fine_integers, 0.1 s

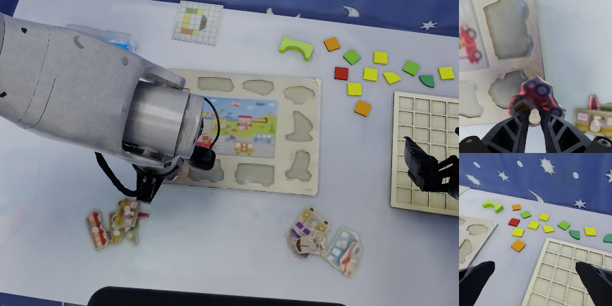R 353 -297 132, 77 24 -59, 27 -96 -3, 82. L 307 135 56, 4 15 -99, -99 14 -2, 10. Camera 81 -4 794, 33 2 -94, 7 -100 0
35313,-29651,13174,-26521,-3443,-13375,8240,30677,13500,5622,-19739,22688,1263,993

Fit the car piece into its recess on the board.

35313,-29651,13174,-26521,-3443,-13375,8240,32283,13346,5409,-17697,23918,1470,0
